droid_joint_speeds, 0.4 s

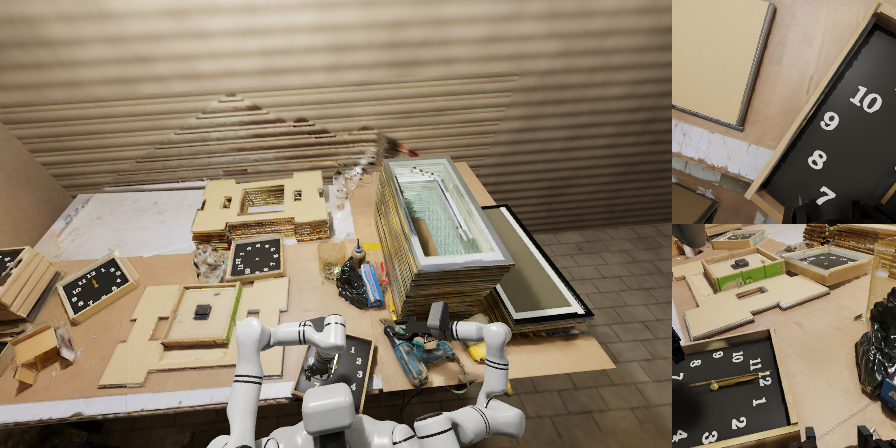R joints 12 79 -56 -88 -78 -101 131, 339 -242 138, 35 73 -59, 87 -49 -8, 40. L joints -103 -90 128 85 78 110 -291, 223 59 90, -4 24 -97, 26 -94 -24, 37. Camera -68 -17 1131, 69 -4 -72, -8 -100 -3

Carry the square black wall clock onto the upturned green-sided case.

[0.20, 0.09, -0.17, 0.17, -0.03, -0.03, -0.16, 0.36, -0.28, -0.15, 0.27, -0.25, -0.16, 0.06, -0.63, 0.38]
